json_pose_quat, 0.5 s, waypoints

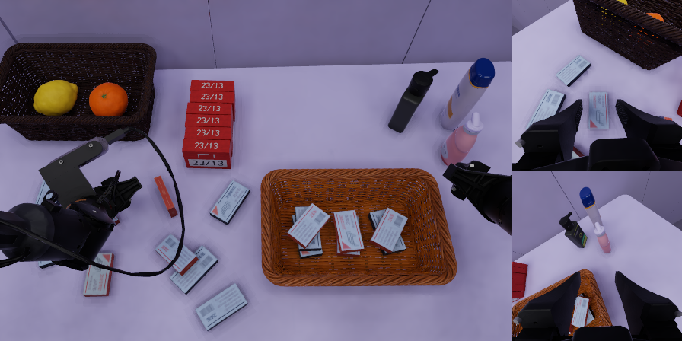R 302 -352 142, 72 -6 -69, -36 -88 -30, 59. L 314 254 46, 50 34 -80, 58 -82 1, 58. Camera 32 -19 685, 47 -1 -88, -1 -100 0
{"right": {"position": [0.302, -0.352, 0.142], "rotation": [0.066, -0.890, 0.231, -0.387], "gripper": 0.059}, "left": {"position": [0.314, 0.254, 0.046], "rotation": [0.090, -0.903, -0.289, -0.304], "gripper": 0.058}}

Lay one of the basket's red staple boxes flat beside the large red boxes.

{"right": {"position": [0.264, -0.260, 0.095], "rotation": [-0.018, -0.931, 0.286, -0.225]}, "left": {"position": [0.314, 0.255, 0.046], "rotation": [0.091, -0.903, -0.290, -0.304], "gripper": 0.059}}
